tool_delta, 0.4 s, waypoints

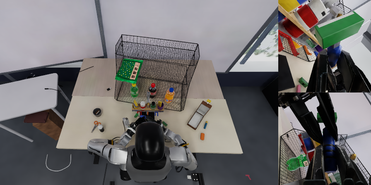R 41 879 394, -79 -29 54, 34 -94 -2, 16. L 19 873 394, 64 -23 73, 28 -82 -50, 17. Camera 1027, 0 83 55, 100 1 0

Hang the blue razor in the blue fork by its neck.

R500500500500500500516 L500500500500500500483
